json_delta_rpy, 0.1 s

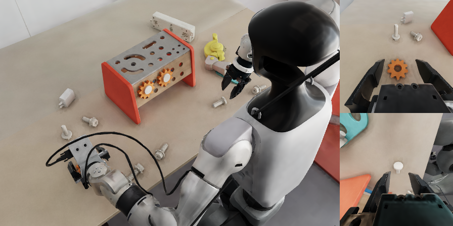R 236 -103 53, 4 35 -94, -99 14 1, 41. L 274 360 41, 84 0 -54, 1 -100 2, 71. Camera -220 415 780, 52 -35 -78, -55 -83 0

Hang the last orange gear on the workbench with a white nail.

{"right": {"position": {"x": 0.3, "y": 0.2, "z": 0.4}, "grip": 0.52}, "left": {"position": {"x": -0.2, "y": 0.3, "z": -0.2}, "grip": 0.89}}
